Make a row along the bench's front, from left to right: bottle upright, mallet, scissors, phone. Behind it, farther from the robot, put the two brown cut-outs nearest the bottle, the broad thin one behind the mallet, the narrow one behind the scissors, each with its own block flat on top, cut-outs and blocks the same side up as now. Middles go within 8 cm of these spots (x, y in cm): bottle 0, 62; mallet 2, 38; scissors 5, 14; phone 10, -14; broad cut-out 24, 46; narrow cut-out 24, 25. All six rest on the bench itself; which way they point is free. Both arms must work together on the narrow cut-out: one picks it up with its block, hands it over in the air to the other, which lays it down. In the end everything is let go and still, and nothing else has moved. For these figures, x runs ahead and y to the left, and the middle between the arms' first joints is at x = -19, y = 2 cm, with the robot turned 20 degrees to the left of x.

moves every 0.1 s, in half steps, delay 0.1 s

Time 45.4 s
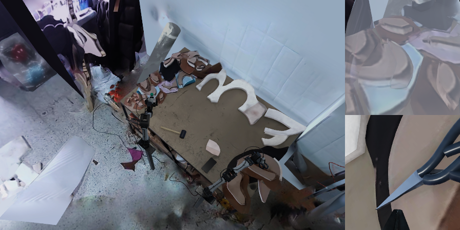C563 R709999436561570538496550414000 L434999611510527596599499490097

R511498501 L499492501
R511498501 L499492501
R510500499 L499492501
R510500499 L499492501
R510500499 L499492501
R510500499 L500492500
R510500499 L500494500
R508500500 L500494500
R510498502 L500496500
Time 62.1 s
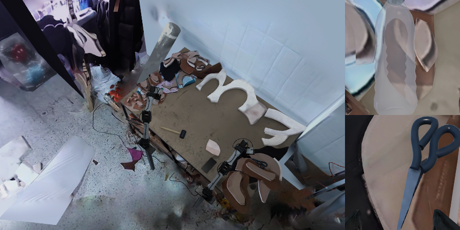C563 R693999443577562483479500402060 L446999617520585549592501461097

L477568466470498509500
L480564467473498509500
L483562469474498507500
L483562469474498507500
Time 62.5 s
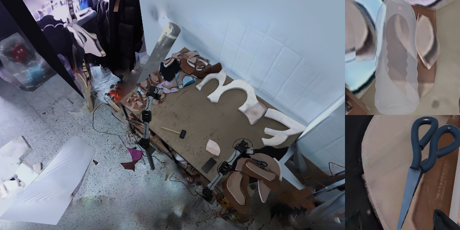C563 R693999443577562483479500402060 L445999617519586547592501461097

L482562471474498507500
L483562472474498507500
L483562472476498509500
L483564472474498507500
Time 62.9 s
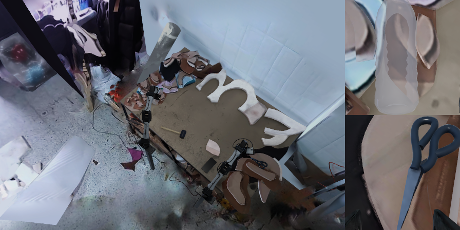C563 R693999443577562483479500402060 L445999617519586547592501461097

L483566469474498507500
L483564469474498507500
L484564471474498507500
L484564471474498507500
L500500500500500500500
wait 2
L499508490
